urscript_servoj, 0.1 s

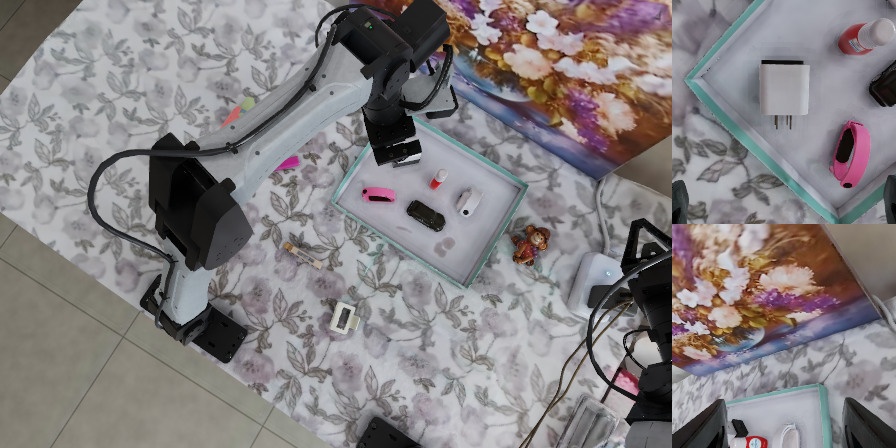R joints -20 88 66 -11 -39 24, 443 -278 249, 83 37 -42, 1 -76 -65, 58. L joints -14 123 117 -72 8 29, 444 96 153, 17 -18 -97, -70 -71 1, 98. Camera 161 21 769, 16 11 -98, 53 -85 -1
servoj([-0.3468, 1.5301, 1.1505, -0.1847, -0.6840, 0.4162]) # right
rq_move(105) # right
servoj([-0.2426, 2.1451, 2.0435, -1.2560, 0.1332, 0.5146]) # left
rq_move(1) # left

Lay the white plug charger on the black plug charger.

servoj([-0.2117, 2.0592, 2.0812, -1.3645, 0.1289, 0.5125]) # left
rq_move(0) # left
